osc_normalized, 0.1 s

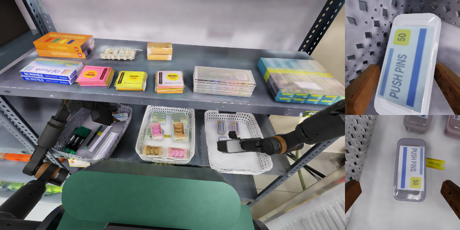R 426 -254 68, 55 13 -82, 20 -98 -3, 71. L 578 302 31, 40 -42 -81, -87 -44 -20, 45. Camera -15 -17 697, 69 2 -72, 7 -100 4

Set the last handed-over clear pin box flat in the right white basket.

[0.000, 0.000, 0.000, 0.000, 0.000, 0.000, -1.00, -0.006, 0.004, 0.018, -0.002, -0.003, -0.004, 0.17]
